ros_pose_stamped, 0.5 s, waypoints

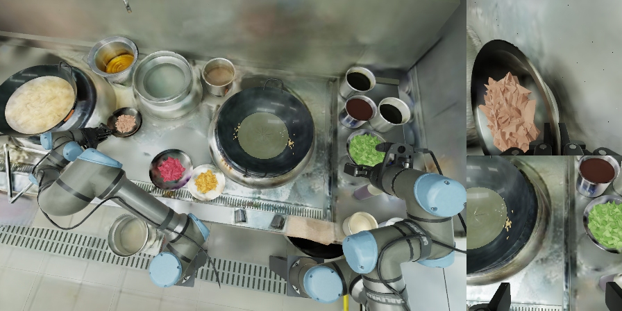R 370 -344 483, 48 0 -88, -1 -100 0, 88. L 620 739 39, 51 -50 -70, -50 49 -72, 8. Camera 109 45 1207, 34 3 -94, 8 -100 0
right_pose: {position: {x: 0.3699, y: -0.3439, z: 0.4828}, orientation: {x: 0.968, y: -0.007, z: 0.250, w: 0.000}}
right_gripper: {position: 0.0875}
left_pose: {position: {x: 0.6204, y: 0.7389, z: 0.0391}, orientation: {x: -0.358, y: 0.849, z: -0.359, w: 0.149}}
left_gripper: {position: 0.0082}

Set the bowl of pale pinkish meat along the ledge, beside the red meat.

right_gripper: {position: 0.0876}
left_pose: {position: {x: 0.6083, y: 0.7404, z: 0.0640}, orientation: {x: -0.335, y: 0.860, z: -0.359, w: 0.138}}
left_gripper: {position: 0.0000}
